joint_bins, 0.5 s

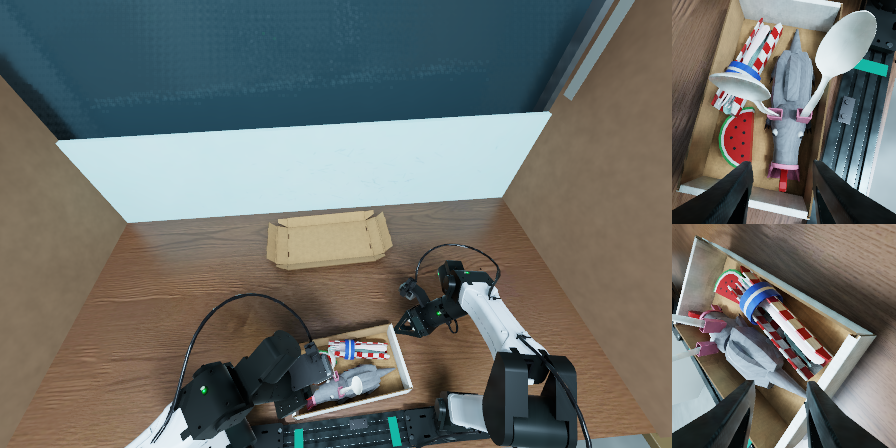R joints -8 81 52 -70 -43 -40, 207 -167 135, 0 69 -72, 48 -64 -61, 29. L joints -56 46 51 -63 10 15, 91 67 201, 17 -52 -84, -95 -30 -1, 36. Camera -45 9 872, 65 -4 -76, -8 -100 -2

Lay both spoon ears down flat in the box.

128 128 128 128 128 128 78 138 134 128 133 138 142 98
